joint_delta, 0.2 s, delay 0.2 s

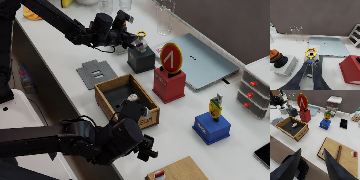R joints -29 36 40 -49 -43 -35, 222 -283 200, 76 36 -53, 43 -90 0, 59. L joints -21 104 59 26 -24 -9, 511 183 154, 94 8 -32, 8 -100 0, 11. Camera -118 -784 890, 41 63 -66, 84 -55 0

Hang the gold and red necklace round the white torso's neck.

R500500500500500500501 L499512488521501500489
